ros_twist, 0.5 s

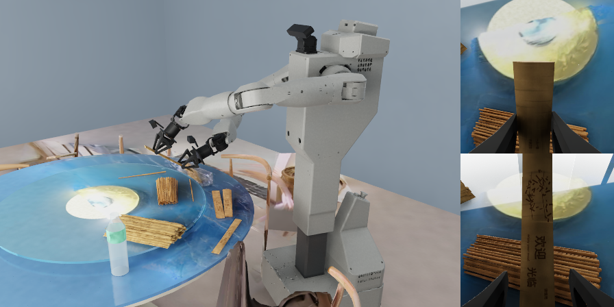R 652 -105 160, 92 8 -39, 9 -100 1, 54. L 770 -93 245, 68 4 -73, 8 -100 1, 30. Base. Camera 1009 1729 891, -29 -89 -34, -95 31 0

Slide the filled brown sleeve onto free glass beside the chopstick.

right_twist: {linear: {x: 0.012, y: 0.001, z: -0.003}, angular: {x: 0.01, y: -0.01, z: -0.01}}
right_gripper: {position: 0.014}
left_twist: {linear: {x: 0.000, y: 0.000, z: 0.000}, angular: {x: 0.00, y: 0.00, z: 0.00}}
left_gripper: {position: 0.000}
cmd_vel: {linear: {x: 0.000, y: 0.000}, angular: {z: 0.000}}
